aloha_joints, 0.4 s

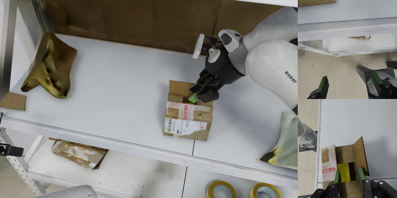R joints 47 -39 -19 -123 18 103 -59, 330 -55 563, 1 58 -82, 100 -1 0, 40. L joints 26 -86 32 -159 15 98 38, 146 505 393, 46 -3 -89, -2 -100 2, 88. Camera -235 -14 1143, 67 11 -74, 16 -99 0
[0.449, -1.496, 0.558, -2.771, 0.263, 1.704, 0.671, 1.00, 0.828, -0.688, -0.329, -2.139, 0.321, 1.805, -1.024, 0.45]

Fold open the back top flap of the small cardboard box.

[0.449, -1.496, 0.558, -2.771, 0.263, 1.704, 0.671, 1.00, 0.832, -0.671, -0.341, -2.136, 0.324, 1.817, -1.039, 0.46]
